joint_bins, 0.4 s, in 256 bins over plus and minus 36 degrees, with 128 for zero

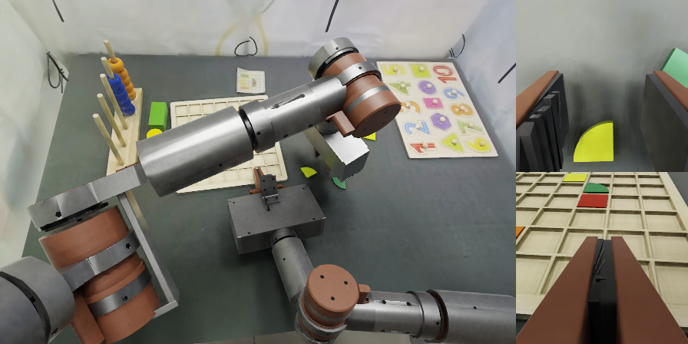R joints -54 110 19 -59 -40 73 85, 470 91 28, 92 16 -37, 17 -99 0, 0. L joints -136 -105 147 -61 -31 80 -5, 500 -45 43, 10 -27 -96, -91 -42 2, 31. Camera 205 163 564, 46 -12 -88, -8 -99 9

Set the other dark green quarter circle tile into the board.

128 128 128 128 128 128 128 0 126 128 129 125 104 116 184 110
